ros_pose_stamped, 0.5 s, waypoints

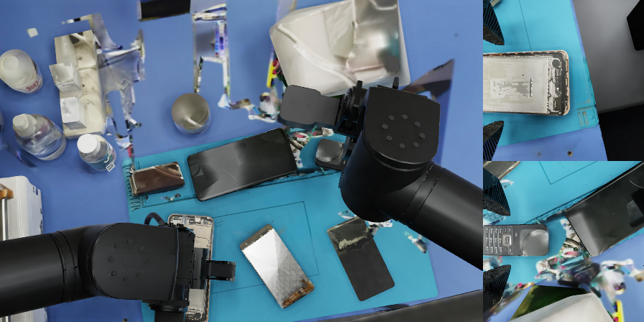R 327 -172 39, 0 0 -100, 91 -41 0, 65. L 199 115 5, 0 0 -100, 24 97 0, 91. Camera 162 34 993, 19 -3 -98, -18 -98 0
right_pose: {position: {x: 0.3272, y: -0.1716, z: 0.0391}, orientation: {x: -0.839, y: -0.543, z: -0.002, w: 0.000}}
right_gripper: {position: 0.0645}
left_pose: {position: {x: 0.1986, y: 0.1145, z: 0.0047}, orientation: {x: 0.122, y: 0.993, z: 0.001, w: 0.002}}
left_gripper: {position: 0.0914}

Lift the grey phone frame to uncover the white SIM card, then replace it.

right_pose: {position: {x: 0.3272, y: -0.1711, z: 0.0391}, orientation: {x: -0.840, y: -0.543, z: -0.002, w: 0.003}}
right_gripper: {position: 0.0641}
left_pose: {position: {x: 0.2086, y: 0.1313, z: 0.0271}, orientation: {x: 0.126, y: 0.992, z: -0.001, w: 0.004}}
left_gripper: {position: 0.0627}
